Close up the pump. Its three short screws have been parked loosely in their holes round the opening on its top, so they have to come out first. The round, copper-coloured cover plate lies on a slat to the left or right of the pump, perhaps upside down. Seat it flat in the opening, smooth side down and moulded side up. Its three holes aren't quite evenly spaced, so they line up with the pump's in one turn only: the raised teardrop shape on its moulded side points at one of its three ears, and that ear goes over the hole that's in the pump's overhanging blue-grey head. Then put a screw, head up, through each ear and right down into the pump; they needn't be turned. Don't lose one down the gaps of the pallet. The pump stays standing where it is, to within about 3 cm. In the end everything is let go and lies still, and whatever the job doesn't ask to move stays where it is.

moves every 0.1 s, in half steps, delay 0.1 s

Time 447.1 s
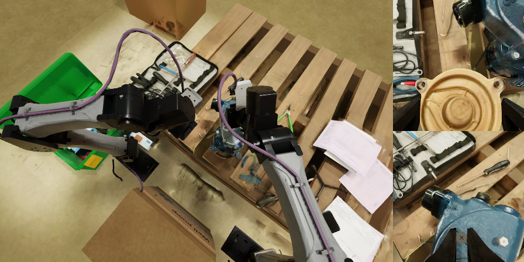C571 R532633318485570570598500521009 L494631307541583538568500427070

R501534510
R502534509
R502532509
R501530507
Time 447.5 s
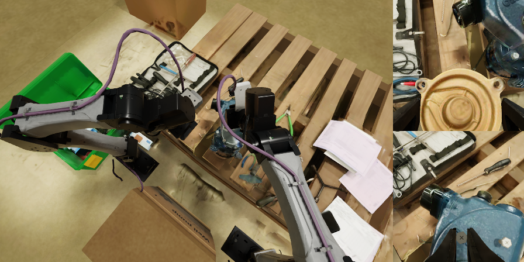C571 R532635318485570570598500521009 L494631307541583538568500427070

R501528507
R502528506
R502526506
R502526506
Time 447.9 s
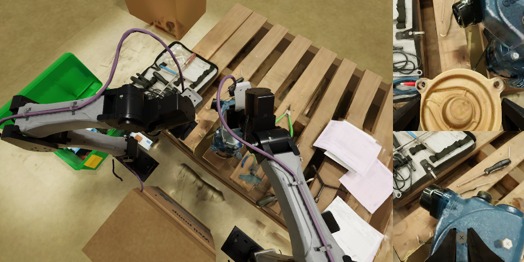C571 R532635318485570570598500521009 L494631307541583538568500427070

R502526506
R502526506
R502526506
R502526506
R501524504
R503516503
R503506500
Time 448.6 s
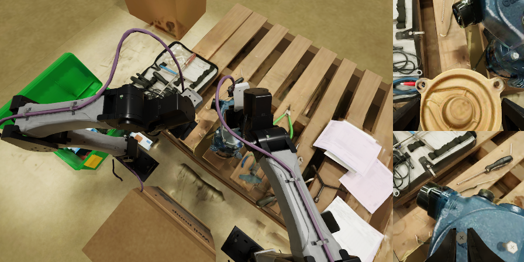C571 R532638319486571569598500521009 L494631307541583538568500427070

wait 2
R503502500
R502504499
R502506499
R500506500
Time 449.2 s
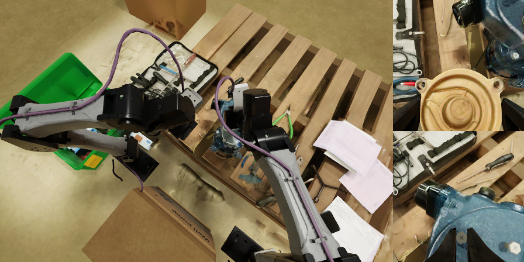C571 R532640319486572568598500520009 L494631307541583538568500427070

R501504502
R500504500
R502504499500500500514
R500504497499500498514
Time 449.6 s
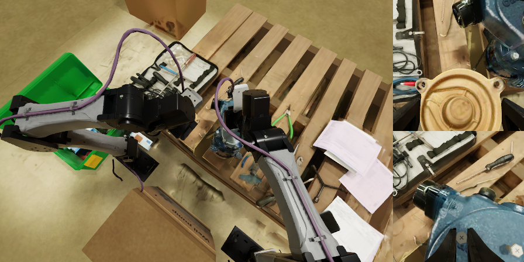C571 R532640319486571569598500520010 L494631307541583538568500427070

R500504494499500498512
hold
hold
R499496498
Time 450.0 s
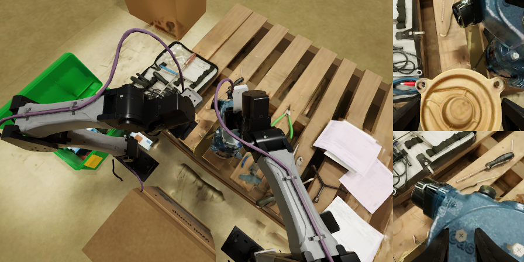C571 R532641319486571569598500520022 L494631307541583538568500427070

R499494498
R499494498
R499494498
R499494498
R499496498
R499496498
R499494498
R499496498
R499496498
R499496498
R499496498
R499496498
R499496498
R499486498
R499476498
R500464500
R500450500
R498442501
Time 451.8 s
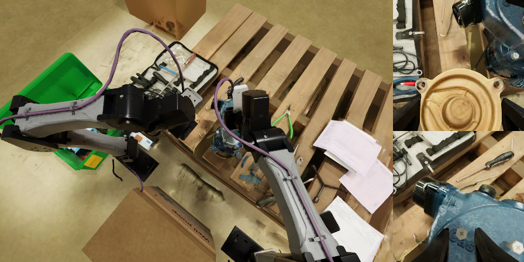C571 R532640319486572569598499520022 L494631307541583538568500427070

R502446499
R496462477497492500500
R490478458496486498500
R483496429494474500500
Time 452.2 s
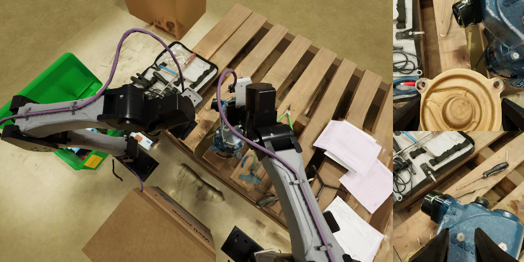C571 R532632319486570570598499520022 L494631307541583538568500427070

R476498409497466500500
R472496407500462500500
R467494411504460502500
R466498418504458502500
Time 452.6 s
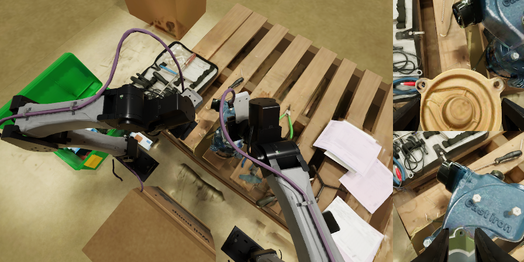C571 R530634306478573565595499532022 L494631307541583538568500427070

R468500430504462502500
R471498443505466503500
R473498452505470503500
R478496466505476503500
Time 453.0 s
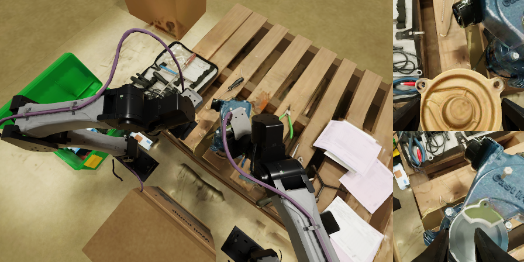C571 R527636295469573561589500546022 L494631307541583538568500427070

R483494480505484503500
R485494489505488503500
R488498492505490503500
R489498494504492502500
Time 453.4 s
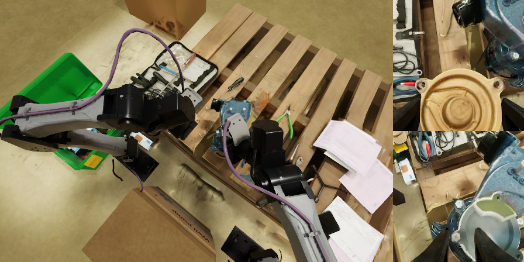C571 R526638292465573559586500551022 L494631307541583538568500427070

R490496495505492503500
R492496497505494503500
R493498495504494505500
R493498495503494503500
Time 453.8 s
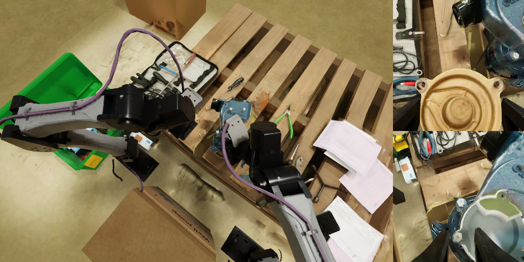C571 R526640292465573559585499552022 L494631307541583538568500427070

R493496498505494503500
R493498498505494503500
R495500497504494502500
R495498497503494503500
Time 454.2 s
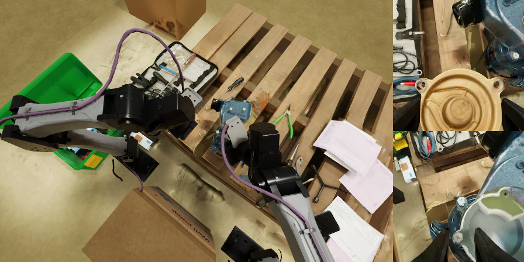C571 R525642292465573559585499552022 L494631307541583538568500427070

R493496498505494503500
R495498497504496505500
R495498497503496503500
R495492497503496503500
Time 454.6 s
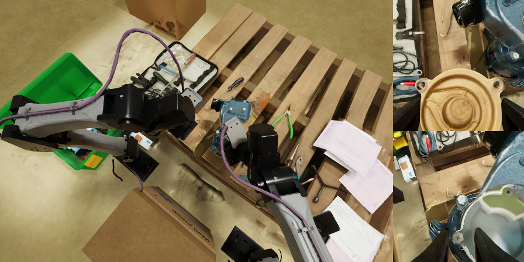C571 R525643292465573559585499552022 L494631307541583538568500427070

R493488498505496503500
R493490498504496505500
R495490497503496503500
R495488497503496503500
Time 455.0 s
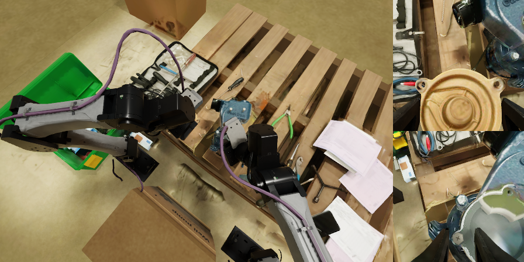C571 R525644292464573559585499552022 L494631307541583538568500427070

R495488497503496503500
R495488497503496503500
R495488497503496503500
R495488497503496503500
R495488497503496503500
R495490497
R497492497
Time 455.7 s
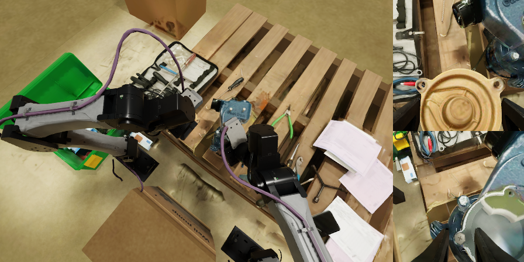C571 R525643292463572559585500553022 L494631307541583538568500427070

R499496498
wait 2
R500500500
R500504500
R500506500
R500510497
R500512497
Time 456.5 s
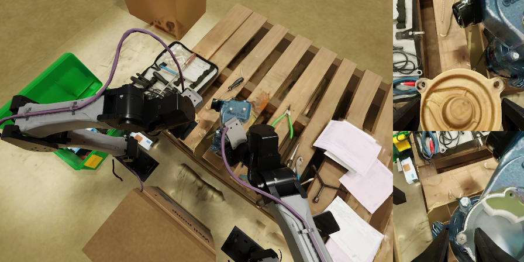C571 R525643292463571559584500554022 L494631307541583538568500427070

R502512499
R500506500
hold
hold
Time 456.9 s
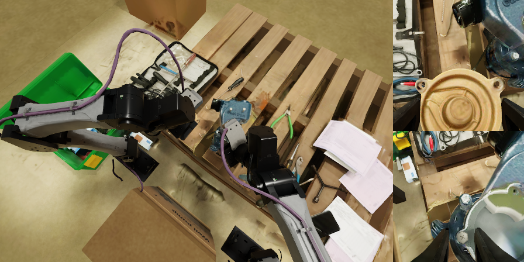C571 R525644291463572559584500554022 L494631307541583538568500427070

hold
hold
R500504500
R501504502
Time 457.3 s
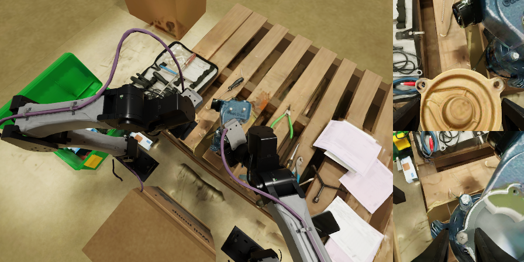C571 R525645291462571559584500554022 L494631307541583538568500427070

hold
hold
hold
hold
